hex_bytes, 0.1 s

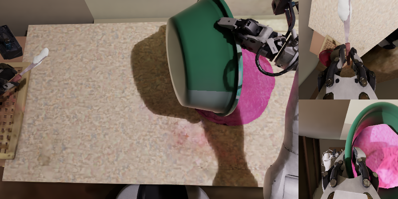R 150 487 316, -79 18 59, 25 97 4, 18. L -389 516 188, 11 97 21, 59 11 -80, 13. Camera 854, -6 97 25, 100 6 0

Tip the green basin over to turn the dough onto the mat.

81380B7E58127F680AFFF800800800800800800FFF
